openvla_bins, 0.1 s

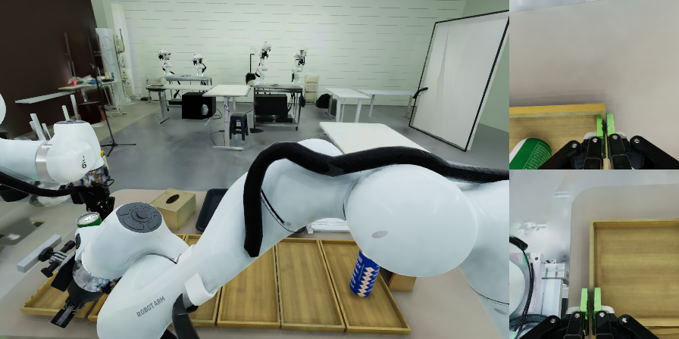R -406 309 516, -63 68 37, 5 -44 90, 6. L -486 188 764, -3 90 44, 5 -44 90, 6. Camera 558, 2 -90 -44

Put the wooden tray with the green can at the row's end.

128 131 130 128 128 128 0 128 132 130 128 128 128 0
